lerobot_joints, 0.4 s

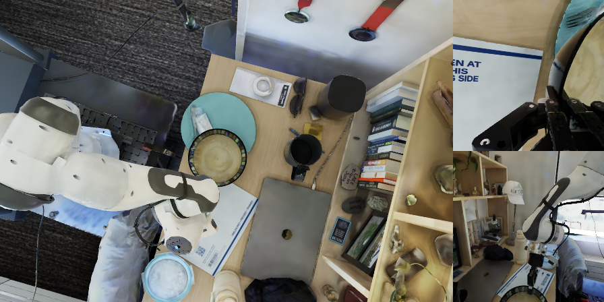R joints 15 4 -23 -150 51 139 -52, 407 25 94, 3 49 -87, 1 87 49, 7. Camera 468 56 1367, -3 7 -100, 95 30 -1
{"j1.pos": 14.7, "j2.pos": 4.0, "j3.pos": -22.5, "j4.pos": -149.9, "j5.pos": 51.0, "j6.pos": 139.0, "j7.pos": -51.9, "grip.pos": 8}

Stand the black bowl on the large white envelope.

{"j1.pos": 9.2, "j2.pos": 3.8, "j3.pos": -27.2, "j4.pos": -146.5, "j5.pos": 44.6, "j6.pos": 130.6, "j7.pos": -54.6, "grip.pos": 0}
